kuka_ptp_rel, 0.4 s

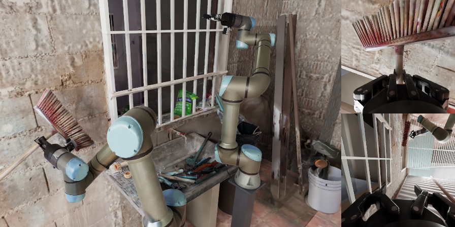R joints 30 -91 55 -132 40 -9, 375 -274 958, 33 93 14, -94 33 0, 87. L joints 124 -76 122 -231 -111 -110, 486 675 414, 97 22 6, 13 -31 -94, 21. Camera -592 804 909, 72 -60 -36, -64 -77 0

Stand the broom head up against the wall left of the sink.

R: GRIP(87.6)
L: PTP_REL {A1 1.15, A2 6.83, A3 -5.11, A4 -4.99, A5 1.47, A6 -25.59}
L: GRIP(0.0)
